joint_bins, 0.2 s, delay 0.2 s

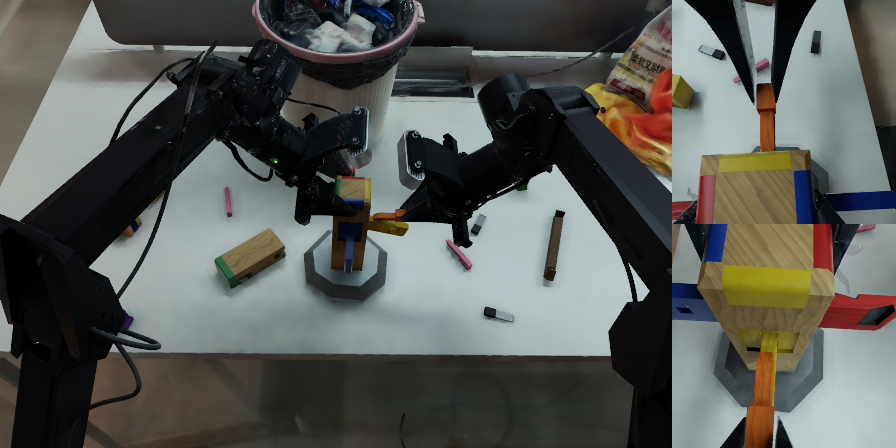R joints 14 123 116 -69 -42 -71, 429 -75 155, -1 68 -73, 100 1 -1, 12. L joints -24 128 127 -66 39 59, 429 11 186, 2 -71 -71, -100 -2 0, 48. Camera -2 12 716, 58 2 -81, 6 -100 2

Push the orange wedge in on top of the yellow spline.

128 128 127 129 128 128 0 128 128 128 128 128 128 98
